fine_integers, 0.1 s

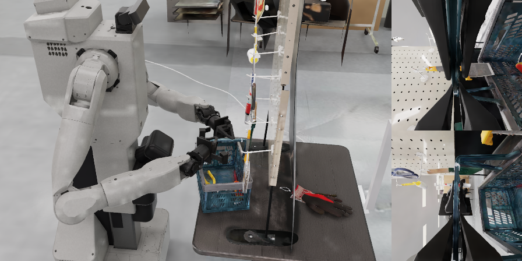R 446 -82 259, 45 89 -3, -1 -3 -100, 12. L 511 -68 258, 57 -82 -3, -3 2 -100, 12. Camera 523 -1534 1299, -9 82 -56, 99 11 0
44568,-8221,25919,-15690,3681,-3618,1208,51101,-6810,25838,-6055,19126,-18575,1186

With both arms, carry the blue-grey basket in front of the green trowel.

43557,-8151,26223,-15475,3671,-3676,0,50083,-6984,26348,-5792,19036,-18789,0
